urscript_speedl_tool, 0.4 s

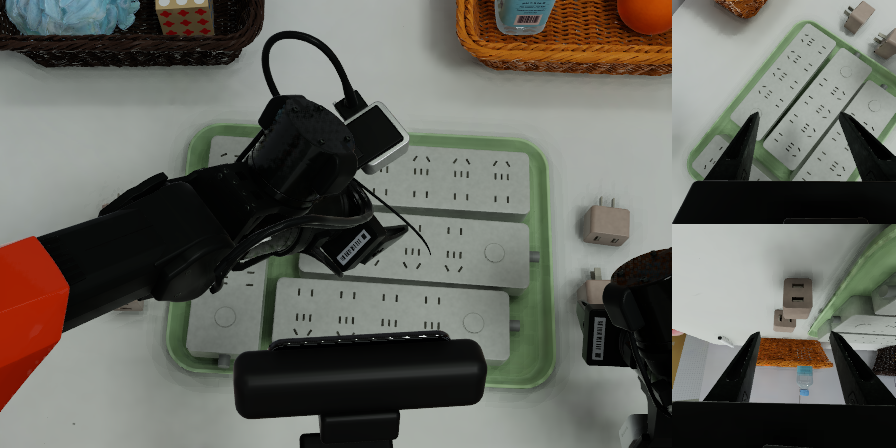R 274 769 207, 2 83 55, -100 2 0, 65. L 39 724 294, 57 71 41, 58 0 -81, 79. Camera 852, 1 94 35, 100 -1 0

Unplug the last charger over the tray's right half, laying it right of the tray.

speedl(in_tool([0.001, 0.001, -0.078, 0.00, -0.01, -0.01]), a=5) # right
rq_move(37) # right
speedl(in_tool([0.000, 0.000, 0.000, 0.00, 0.00, 0.00]), a=5) # left
rq_move(39) # left
